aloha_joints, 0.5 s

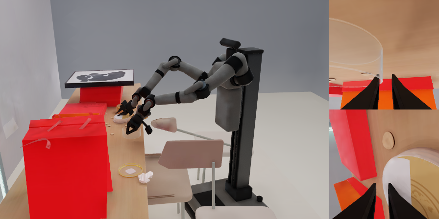R joints 57 167 55 -91 -96 -40 -19, 617 -330 50, 70 -43 -57, -49 28 -82, 15. L joints -57 1 -53 -48 -122 -43 -3, 620 -23 46, 49 -29 -82, 51 86 0, 16. Camera 992 1643 804, -32 -88 -34, -94 34 0
[-0.994, 0.020, -0.917, -0.842, -2.134, -0.758, -0.056, 0.17, 1.000, 2.907, 0.962, -1.594, -1.672, -0.696, -0.339, 0.17]

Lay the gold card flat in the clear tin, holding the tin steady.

[-1.033, 0.002, -0.990, -0.790, -2.079, -0.717, -0.034, 0.00, 0.943, 2.833, 1.009, -1.735, -1.637, -0.774, -0.426, 0.18]
